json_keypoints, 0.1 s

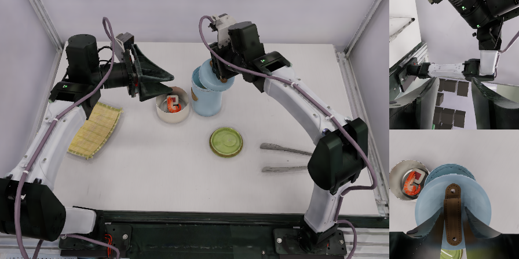R 445 -39 241, 70 43 -58, 52 -85 0, 21. L 301 95 356, 35 -92 -18, 2 -18 98, 40. Camera -175 13 945, 50 2 -87, 2 -100 0
{"right": {"points": [361.6, -90.1, 310.1, 434.5, -21.2, 241.1, 455.8, -55.9, 241.1]}, "left": {"points": [258.9, 205.3, 377.6, 301.1, 89.4, 385.9, 300.0, 100.2, 327.0]}}

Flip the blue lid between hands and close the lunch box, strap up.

{"right": {"points": [372.6, -79.8, 279.1, 452.1, -17.1, 214.0, 462.7, -34.0, 213.8]}, "left": {"points": [258.9, 205.3, 377.6, 301.1, 89.3, 386.0, 300.0, 100.2, 326.8]}}
